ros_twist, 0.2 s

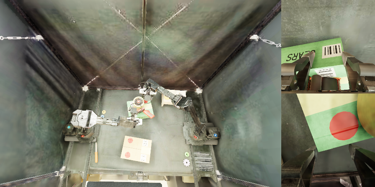R 302 -50 80, -22 2 -98, 6 100 0, 55. L 84 72 77, 38 1 -92, 3 100 2, 55. Camera -175 8 1137, 44 0 -90, 2 -100 1

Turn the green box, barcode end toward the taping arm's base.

right_twist: {linear: {x: 0.019, y: 0.029, z: 0.001}, angular: {x: 0.04, y: -0.06, z: 0.28}}
right_gripper: {position: 0.055}
left_twist: {linear: {x: -0.015, y: -0.031, z: -0.005}, angular: {x: -0.01, y: -0.02, z: 0.31}}
left_gripper: {position: 0.054}
